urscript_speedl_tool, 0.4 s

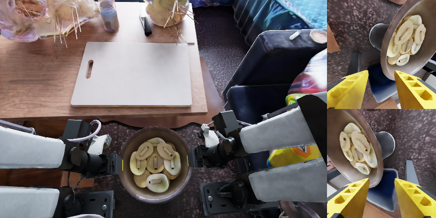R 143 617 107, -39 92 -6, 92 40 4, 51. L -154 618 85, 40 92 1, 91 -40 11, 52. Camera 983, 3 89 45, 100 -4 0

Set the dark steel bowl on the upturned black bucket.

speedl(in_tool([0.004, -0.039, -0.106, 0.01, 0.02, -0.01]), a=5) # right
rq_move(115) # right
speedl(in_tool([0.004, 0.040, -0.105, 0.00, 0.00, 0.00]), a=5) # left
rq_move(113) # left
